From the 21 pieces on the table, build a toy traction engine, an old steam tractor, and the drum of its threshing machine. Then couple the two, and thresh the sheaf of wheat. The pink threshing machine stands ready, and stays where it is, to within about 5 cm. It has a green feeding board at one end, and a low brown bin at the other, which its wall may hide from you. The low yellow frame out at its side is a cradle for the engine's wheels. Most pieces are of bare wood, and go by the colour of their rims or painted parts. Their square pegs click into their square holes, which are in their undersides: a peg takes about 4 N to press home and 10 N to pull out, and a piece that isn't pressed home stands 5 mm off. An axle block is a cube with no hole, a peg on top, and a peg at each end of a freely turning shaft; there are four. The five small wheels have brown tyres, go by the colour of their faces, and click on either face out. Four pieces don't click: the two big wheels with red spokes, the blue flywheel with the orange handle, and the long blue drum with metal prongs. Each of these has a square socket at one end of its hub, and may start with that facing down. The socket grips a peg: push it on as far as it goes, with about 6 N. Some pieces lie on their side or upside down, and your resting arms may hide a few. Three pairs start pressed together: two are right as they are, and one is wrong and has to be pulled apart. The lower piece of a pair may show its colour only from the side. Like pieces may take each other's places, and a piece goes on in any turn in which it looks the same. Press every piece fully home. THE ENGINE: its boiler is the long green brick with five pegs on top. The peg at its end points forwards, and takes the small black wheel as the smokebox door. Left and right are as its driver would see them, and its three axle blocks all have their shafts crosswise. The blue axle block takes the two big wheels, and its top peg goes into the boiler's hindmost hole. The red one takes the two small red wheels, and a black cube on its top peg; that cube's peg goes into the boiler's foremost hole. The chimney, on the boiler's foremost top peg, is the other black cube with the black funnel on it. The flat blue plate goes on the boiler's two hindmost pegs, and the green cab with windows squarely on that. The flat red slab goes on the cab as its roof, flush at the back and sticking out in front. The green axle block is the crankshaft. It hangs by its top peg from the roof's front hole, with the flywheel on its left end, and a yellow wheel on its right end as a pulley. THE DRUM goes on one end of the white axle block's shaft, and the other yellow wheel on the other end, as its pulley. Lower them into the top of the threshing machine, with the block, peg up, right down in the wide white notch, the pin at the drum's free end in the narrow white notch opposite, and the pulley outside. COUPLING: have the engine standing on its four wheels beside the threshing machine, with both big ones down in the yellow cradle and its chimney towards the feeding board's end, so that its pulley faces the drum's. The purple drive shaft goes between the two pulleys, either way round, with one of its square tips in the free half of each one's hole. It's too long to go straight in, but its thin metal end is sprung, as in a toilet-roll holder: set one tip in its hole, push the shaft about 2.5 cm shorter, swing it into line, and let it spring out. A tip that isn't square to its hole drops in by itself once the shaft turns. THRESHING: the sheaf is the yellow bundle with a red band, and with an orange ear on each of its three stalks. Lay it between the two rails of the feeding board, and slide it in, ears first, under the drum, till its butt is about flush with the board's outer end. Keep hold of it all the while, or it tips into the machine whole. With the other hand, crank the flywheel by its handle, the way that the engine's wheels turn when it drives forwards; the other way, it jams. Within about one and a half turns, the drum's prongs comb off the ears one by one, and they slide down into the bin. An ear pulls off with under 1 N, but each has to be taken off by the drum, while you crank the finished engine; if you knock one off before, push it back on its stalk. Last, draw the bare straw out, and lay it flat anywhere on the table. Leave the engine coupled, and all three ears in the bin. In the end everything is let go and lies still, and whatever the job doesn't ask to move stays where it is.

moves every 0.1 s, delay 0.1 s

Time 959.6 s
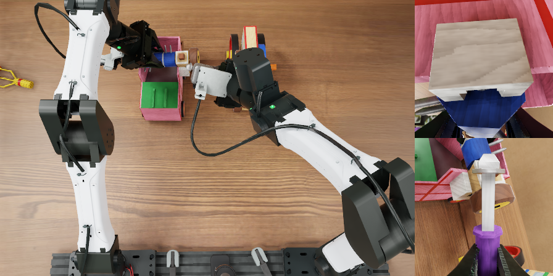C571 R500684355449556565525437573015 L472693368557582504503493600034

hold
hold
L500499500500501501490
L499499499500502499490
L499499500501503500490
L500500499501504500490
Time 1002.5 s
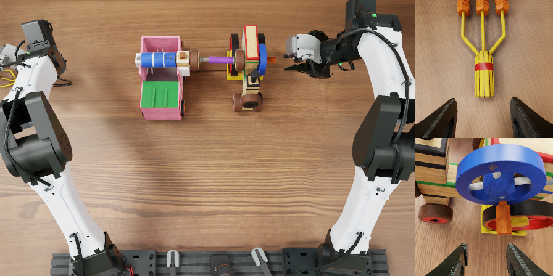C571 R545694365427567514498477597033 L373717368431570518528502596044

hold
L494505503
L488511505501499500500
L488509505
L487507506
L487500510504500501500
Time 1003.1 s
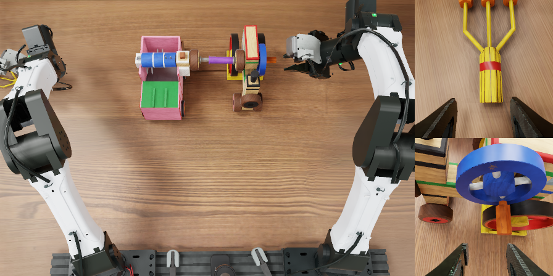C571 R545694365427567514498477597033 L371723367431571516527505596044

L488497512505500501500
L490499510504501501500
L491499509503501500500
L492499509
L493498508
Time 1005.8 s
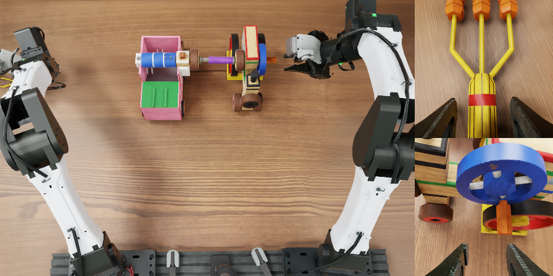C571 R545694365427567514498477597033 L365727371430569518527501596032

L500499500500500500480
L500498500500500500481
L500499500500500500481
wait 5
L501489501
L502479503
L505460508501502500490
L507443515503503501490
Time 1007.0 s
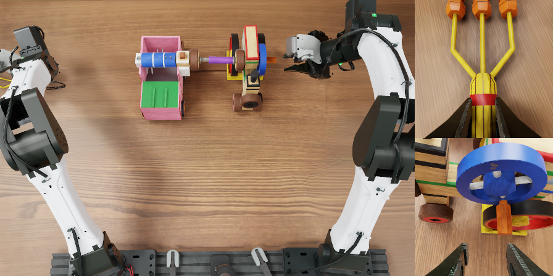C571 R545694365427567514498477597033 L365726369432571516527504596019

L515425522506506502490
L520414525507508503490
L520433521507507503490
L527438519506509502490
L533443513502510501490
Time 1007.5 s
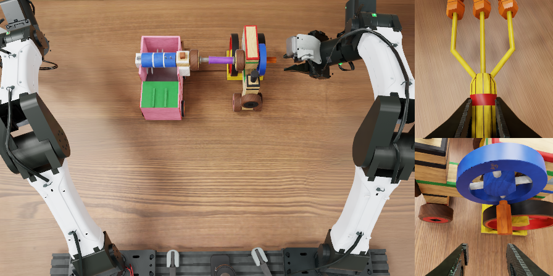C571 R545694365427567514498477597033 L369704374432571520531503595019

L541437512502513501490
L547426514505514501490
L551423509506515501490
L552426506506516501490
L554434500505517501490
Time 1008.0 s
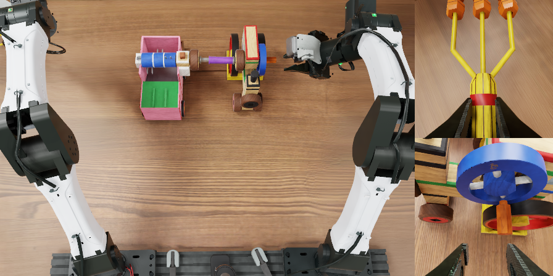C571 R545694365427567514498477597033 L385684376437572529545504589019

L556440497504518501490
L559445493503519501490
L561448489502519501490
L555457487502518501490
L549464487502516500490
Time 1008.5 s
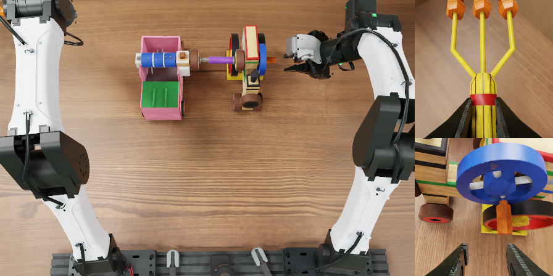C571 R545694365427567514498477597033 L407664374445571544564502577019

L543472484501515500490
L531486487499511500490
L533491486498512501490
L536494483497513501490
L543492479497515501490
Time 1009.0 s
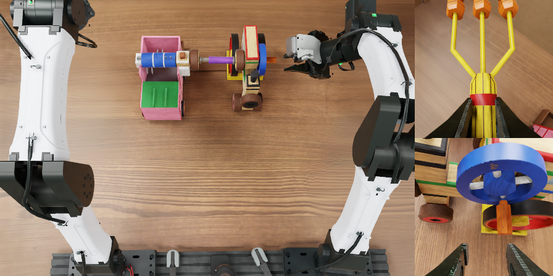C571 R545694365427567514498477597033 L421653370453570554575500566019

L533491483499512500490
L532493481499512500490
L535498478498514501490
L542500475498516501490
L534499482499514501490
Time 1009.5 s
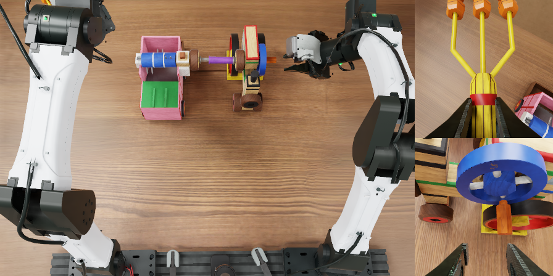C571 R545694365427567514498477597033 L435650362462570560585501553019

L531502481500513501490
L533508478500514501490
L539512472498517501490
L530508479499514501490
L527512479499513501490
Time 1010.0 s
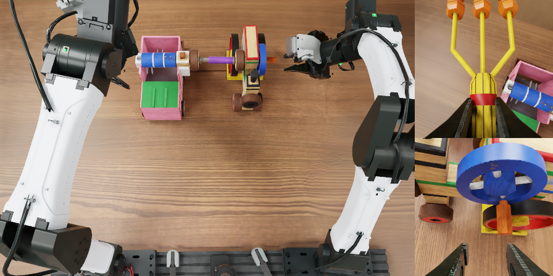C571 R545694365427567514498477597033 L448650354473570566593501538019

L527521477499514501490
L532527472498516501490
L525521479498513501490
L522523480499512501490
L521530479499512501490
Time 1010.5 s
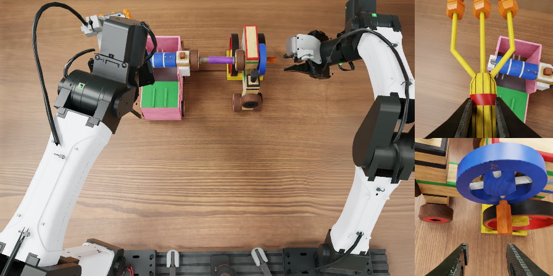C571 R545694365427567514498477597033 L457656346483569571597500523019

L524537473498514501490
L519529480498511501490
L516530481498510501490
L515535481499509501490
L515542476498511502490
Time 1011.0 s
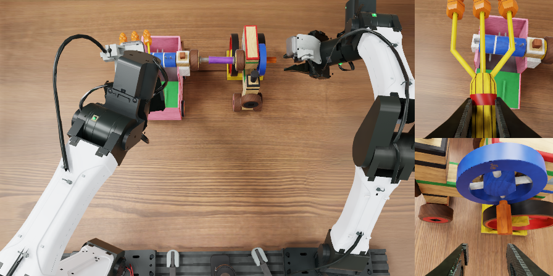C571 R545694365427567514498477597033 L463667339491568573599500512019

L512533481498509502490
L509534482498508502490
L509537483499507501490
L508544479498508501490
L507537482498507501490
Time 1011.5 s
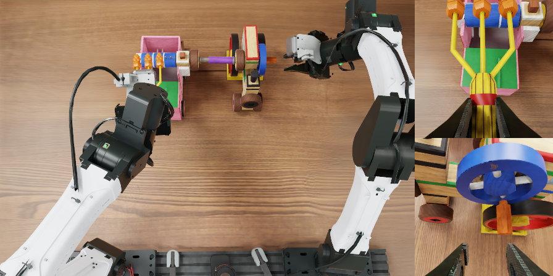C571 R545694365427567514498477597033 L466680332497567574600501504019

L505532486498505501490
L505528489498504501490
L504528490498504501490
L503526490498504501490
L503522491498504501490
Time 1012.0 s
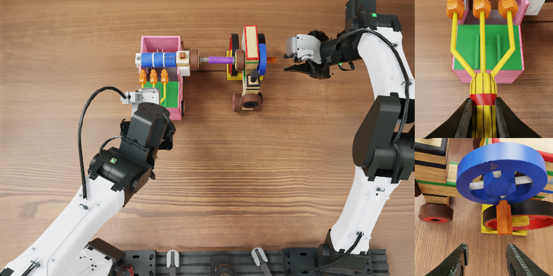C571 R545694365427567514498477597033 L466690329499568574600501501019

L503519491498503501490
L504517492498503501490
L504517492498503501490
L503517492498503501490
L503518492498503501490
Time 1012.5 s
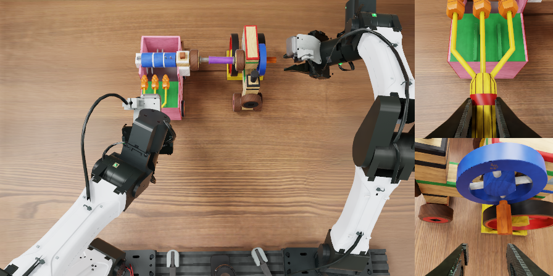C571 R545694365427567514498477597033 L467694328500568574600501500019

L503516493498503501490
L503514493498503501490
L503512494498503502490
L503511493498503502490
L504510494498503502490
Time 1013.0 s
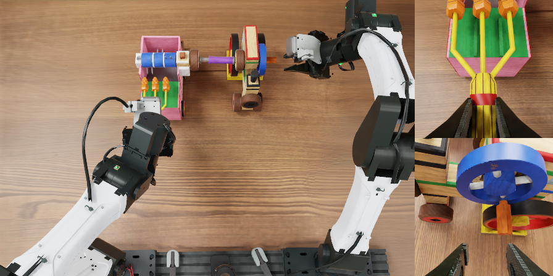C571 R545694365427567514498477597033 L466696328500567574600501500019

L503510494498503501490
L502508495
L501505497
L502502499
hold
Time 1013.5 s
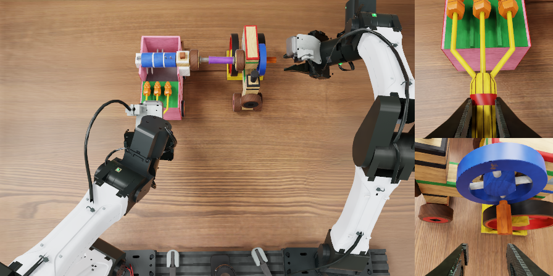C571 R545694365427567514498477597033 L467699326501569573600502497019

hold
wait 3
L499504504
L499507508499499500490
L498508506
L498506507
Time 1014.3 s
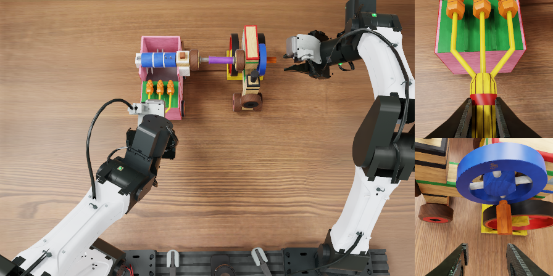C571 R545694365427567514498477597033 L468700327502569573600501496019

L498501509
L497501511
L496498510
L497498510
L498496512
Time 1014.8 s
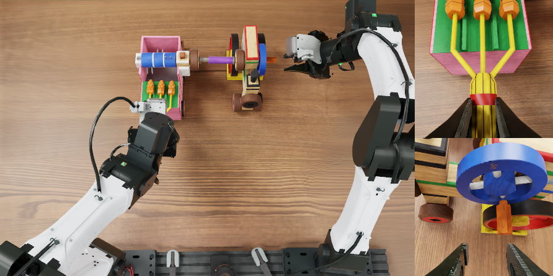C571 R545694365427567514498477597033 L468702329501569572600502496019

L497497513
L498496511
L498496508
L498496507
L498496507
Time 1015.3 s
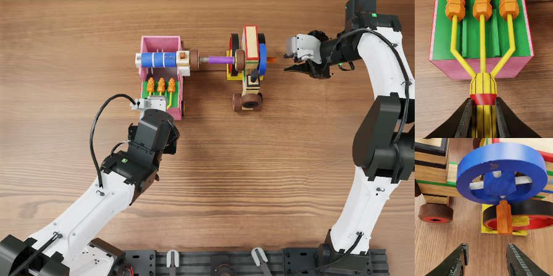C571 R545694365427567514498477597033 L468702331501569572600502496019

L498496507
L498496507
L498496505
L499496503
L499496502
